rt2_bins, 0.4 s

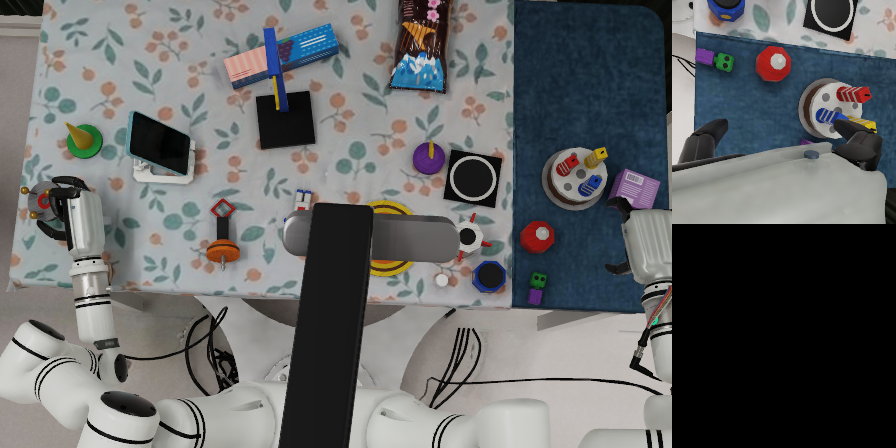R 328 -437 185, 23 30 -93, 96 7 26, 87, tips -2 50 130, -2 153 138, -12 91 82, -30 90 78, -49 95 76. L 359 493 66, 35 82 -45, 93 -30 20, 70, tips 15 54 135, 17 140 143, 22 87 83, 39 88 76, 57 95 71. Camera 70 -19 1449, 20 1 -98, 5 -100 0

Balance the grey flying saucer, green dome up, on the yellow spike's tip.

0 128 128 128 128 128 128 32 128 128 128 128 128 128 128 128 128 128 128 128 128 128 128 142 146 141 50 87 137 195 128 128 128 128 128 128 128 128 128 128 128 128 128 128 128
